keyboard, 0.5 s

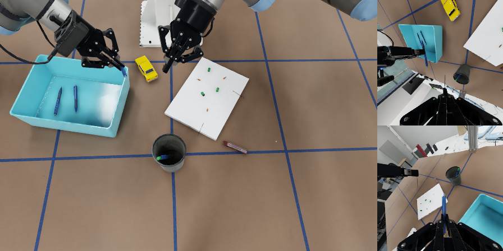R -174 582 450, 64 75 -14, -69 49 -54, 9. L -33 502 385, -49 65 -58, 85 50 -16, 0. Camera 802, 4 91 41, 100 -5 0

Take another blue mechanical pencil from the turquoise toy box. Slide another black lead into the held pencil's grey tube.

R> d61 r6 w23 k1 l12 x9 L> d1 s1 x1
